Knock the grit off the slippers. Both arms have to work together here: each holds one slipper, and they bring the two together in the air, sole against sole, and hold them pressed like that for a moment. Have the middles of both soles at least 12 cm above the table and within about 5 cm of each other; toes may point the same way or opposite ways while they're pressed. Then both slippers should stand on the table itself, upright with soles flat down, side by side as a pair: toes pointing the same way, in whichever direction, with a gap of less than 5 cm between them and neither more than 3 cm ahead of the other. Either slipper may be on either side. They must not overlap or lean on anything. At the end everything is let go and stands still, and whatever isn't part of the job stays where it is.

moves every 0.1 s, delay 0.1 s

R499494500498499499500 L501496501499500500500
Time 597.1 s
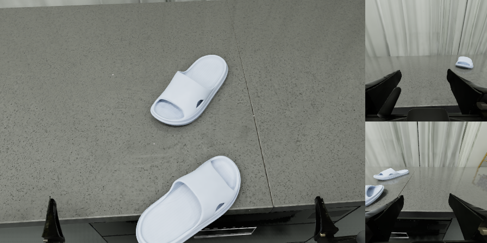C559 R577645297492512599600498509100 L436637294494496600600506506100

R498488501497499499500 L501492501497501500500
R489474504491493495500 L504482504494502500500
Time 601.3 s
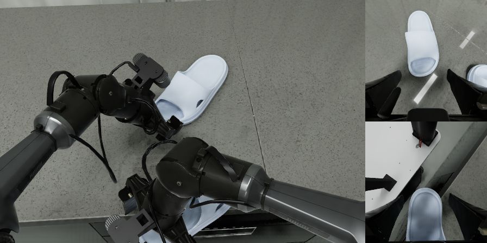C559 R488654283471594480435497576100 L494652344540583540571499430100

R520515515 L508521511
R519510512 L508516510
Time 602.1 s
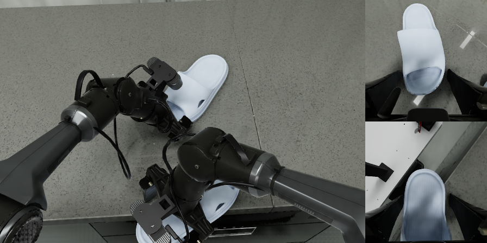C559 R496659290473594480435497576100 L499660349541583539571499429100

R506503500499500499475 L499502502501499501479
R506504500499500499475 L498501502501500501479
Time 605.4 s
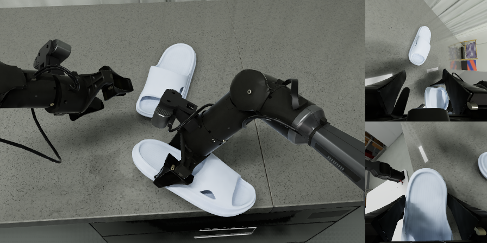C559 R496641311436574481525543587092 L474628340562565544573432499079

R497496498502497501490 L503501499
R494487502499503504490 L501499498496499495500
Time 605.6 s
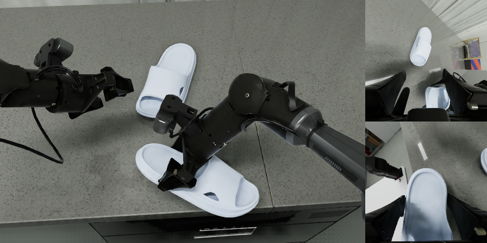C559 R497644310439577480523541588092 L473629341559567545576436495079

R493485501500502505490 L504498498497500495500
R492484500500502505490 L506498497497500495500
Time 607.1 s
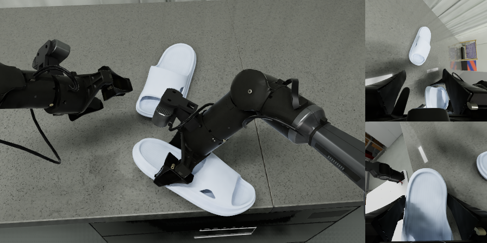C559 R496641311436574481524542587092 L474628340561566544574432498084

R500481500503503502490 L500500500500500500511
R500473500504504502490
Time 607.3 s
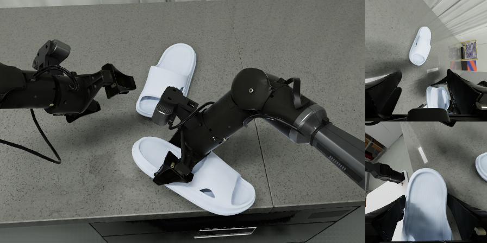C559 R496639311435574482524542587092 L474628340561566544574432498099

R500460503504508505490
R501451505504511507490
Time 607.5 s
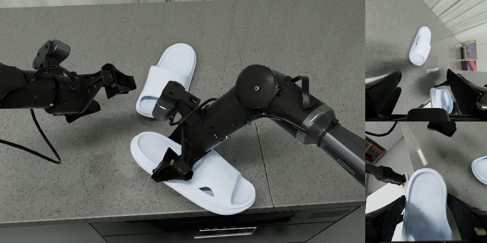C559 R495634311433573486526541588092 L474628340561566544574432498099

R502463517493519508490
R503478529481525510490
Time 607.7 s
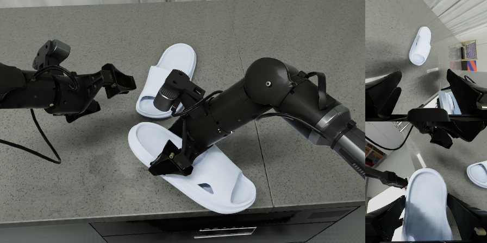C559 R495626311429570490529541586092 L474628340561566544574432498099

R506493542473529512490 L500501500
R508501547469530513490 L501502500500501501500
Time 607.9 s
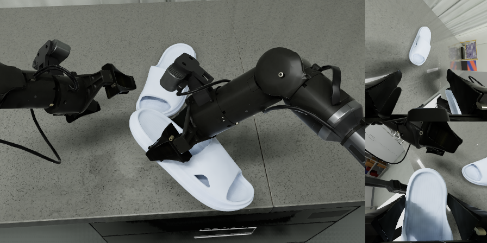C559 R496621315425565493538552577092 L474628340561566544574432498099

R511505550468529514490 L501505500501501504500
R513504552468528515490 L502508500501502506500
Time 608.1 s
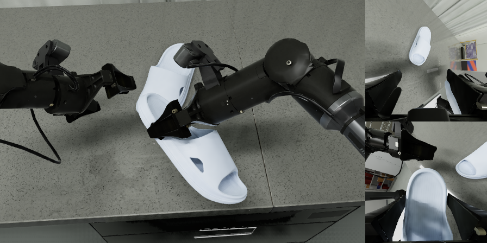C559 R497622321420559495546567559092 L474628340561566544574432498099

R517503554468528516490 L503511500502503509500
R520503555469528517490 L502514502503503512500
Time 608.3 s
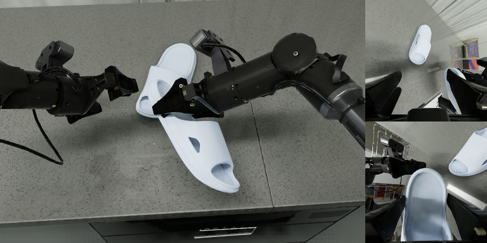C559 R499623329415553498548579538092 L475630340561567542575434496099

R525503555469528518490 L502515504505503514500
R528502555469527519490 L501516505507504516500
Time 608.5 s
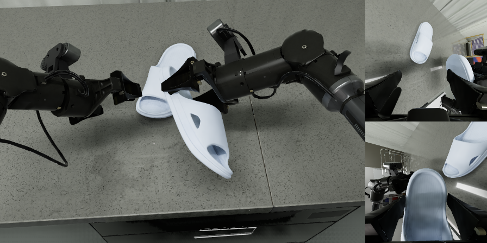C559 R502623338411546503546588515092 L476632339558571541579439494099

R533502554470526520490 L502516506509505518500
R536501553471525521490 L502516506510506520500
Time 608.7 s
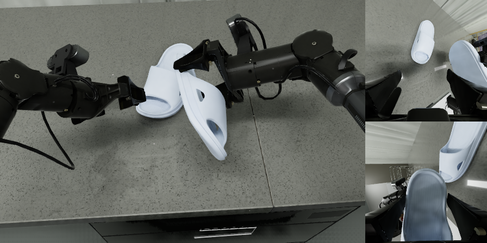C559 R507625347409539511538592492092 L477634339553574541583446489099

R534500544477521519490 L503515507511507520500
R530498536481517517490 L503514508512508520500
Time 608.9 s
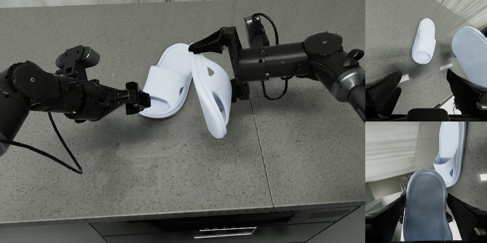C559 R512626355407533519527592472092 L478636339548577542587455483099

R524497526486513514490 L503511509513508519500
R521496520489510512490 L504508510515508519500
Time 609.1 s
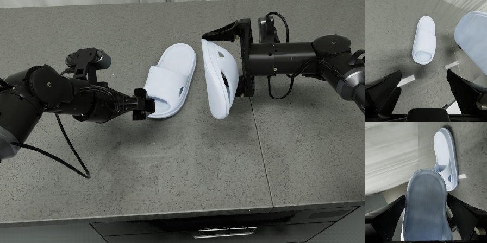C559 R517627362408528526516590460092 L480639339543579543590464476099

R514495512494506508490 L504504511515508518500
R507495505497502505490 L505502512516508516500
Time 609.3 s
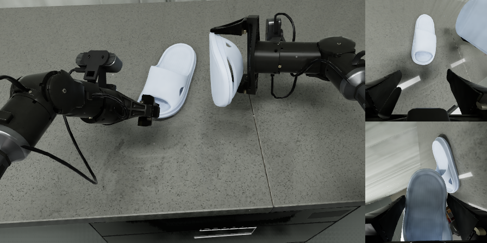C559 R520627365408525530509588453092 L481640339538581545591473470099

R503494500500500503490 L505499512515508514500
R501494498501499503490 L505497512515507512500
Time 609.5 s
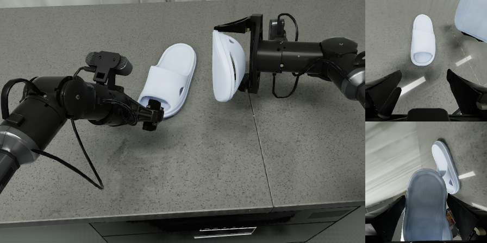C559 R521627366408525531507587451092 L483641340535581547591482464099

R501494498501499503490 L503496512513506510500
R501494498501499502490 L502495512513505509500
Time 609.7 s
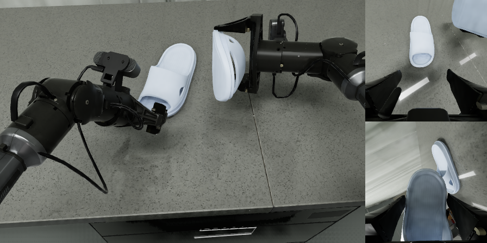C559 R521627366408524532506587451092 L484642340533581549591488459099

R502495498 L500494511511504507500
R501497497 L500494511510503506500
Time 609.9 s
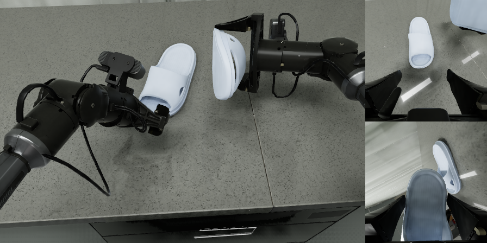C559 R521627366408523532505587451092 L485642340532581550590492457099

R500497497 L498494511509502504500
R499497498 L497494511509501503500
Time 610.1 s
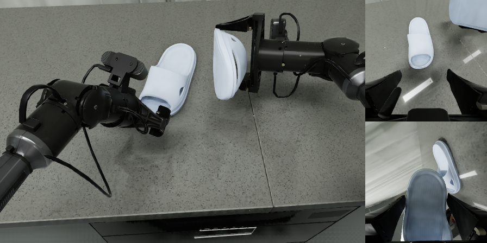C559 R521627366408523532505587451092 L486642340531581550589493456099

R499498498 L497494511509501503500
L497494510508501503500
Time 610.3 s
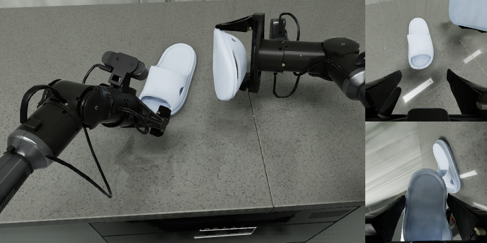C559 R521626366408523531505587451092 L486642341531580551589494455099

L497493510508501503500
L497494508506501503500
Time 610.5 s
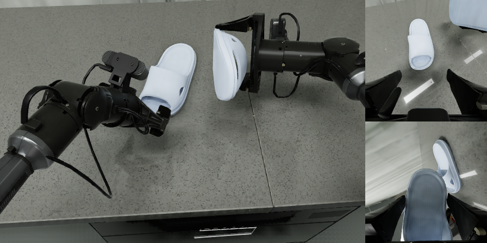C559 R521626366408523531505587452092 L485642342530580552589495455099

L498496505504500502500
L499497503
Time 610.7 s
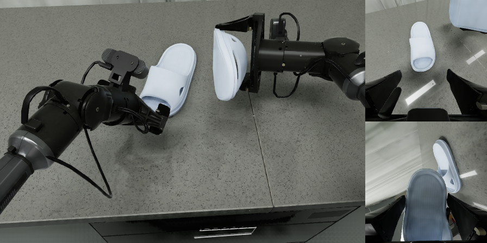C559 R521626366408523531505587452092 L485641343529579554589498454099

L499497501
L500498501
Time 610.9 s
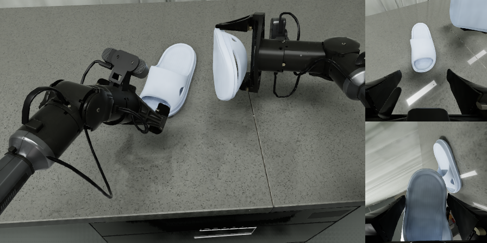C559 R521626366408522531505588452092 L485641343529578555589499455099

hold
hold
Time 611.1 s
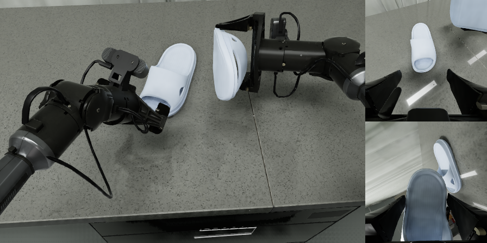C559 R521626366408522531505588452092 L485641343529578555589499455099

L501505502
L502511504
L504527509501500499500
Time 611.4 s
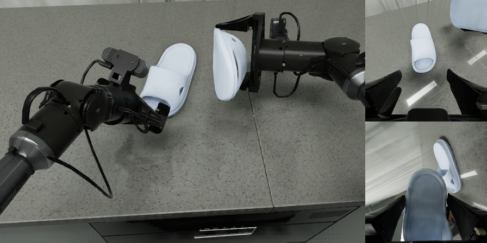C559 R521626366408522531505588452092 L485641344529578556589499455099

L507543513
L508546515
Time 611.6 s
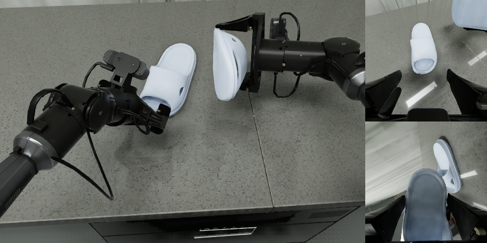C559 R521626366408522531505587452092 L485645345529577557589499455099

L508541516
L508528516
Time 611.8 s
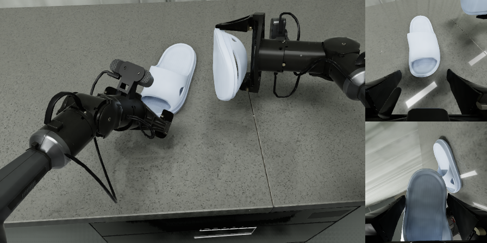C559 R521626366408522531505587452092 L486653348529577556589499455099

L508519516
L508510515
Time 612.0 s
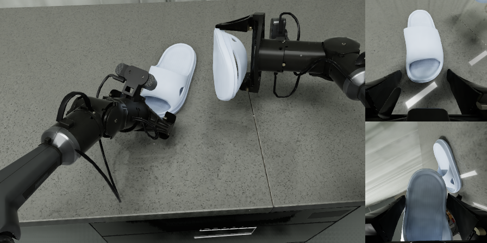C559 R521626366408522531505587452092 L487659350529578556589499455099

L508502515
L507498514
